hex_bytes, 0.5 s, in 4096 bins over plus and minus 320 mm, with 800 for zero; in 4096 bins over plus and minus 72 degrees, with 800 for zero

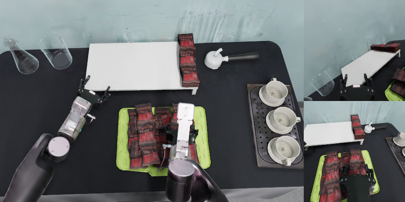R 75 764 272, 10 66 75, 99 0 -13, 69. L -207 751 428, 34 12 93, 86 36 -36, 69. Camera 862, -2 90 44, 100 2 0

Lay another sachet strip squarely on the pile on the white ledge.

76E7E987B8027FB806000800800800800800800000
